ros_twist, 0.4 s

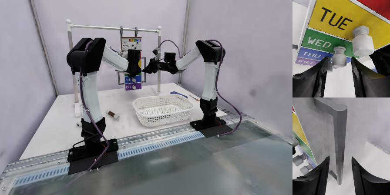R 447 -82 239, 71 70 2, 70 -71 1, 37. L 397 20 236, 98 -12 -18, -1 -86 51, 39. Camera -499 243 456, 86 -30 -40, -33 -94 0

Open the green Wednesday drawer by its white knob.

right_twist: {linear: {x: 0.000, y: 0.001, z: -0.001}, angular: {x: 0.00, y: 0.00, z: 0.00}}
right_gripper: {position: 0.037}
left_twist: {linear: {x: 0.000, y: 0.001, z: -0.002}, angular: {x: 0.01, y: 0.01, z: 0.00}}
left_gripper: {position: 0.039}
